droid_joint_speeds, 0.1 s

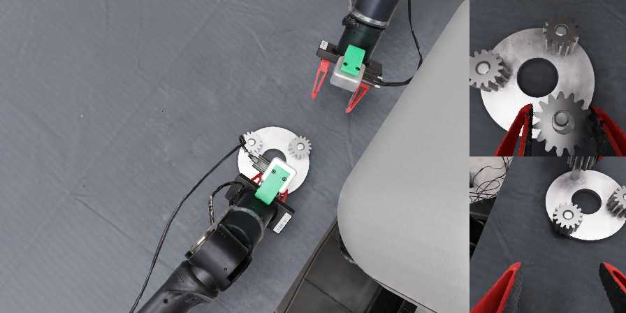R joints 8 109 -40 -5 -42 -42, 209 -191 99, -12 68 -72, 98 17 -1, 57. L joints -1 147 -43 47 60 -10, 218 -4 62, -3 -64 -77, -100 4 1, 42. Camera 221 111 784, 11 -17 -98, -84 -54 0

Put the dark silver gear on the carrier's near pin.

[0.00, 0.00, 0.00, 0.00, 0.00, 0.00, 0.36, 0.02, 0.00, 0.00, 0.03, 0.01, 0.01, 0.66]
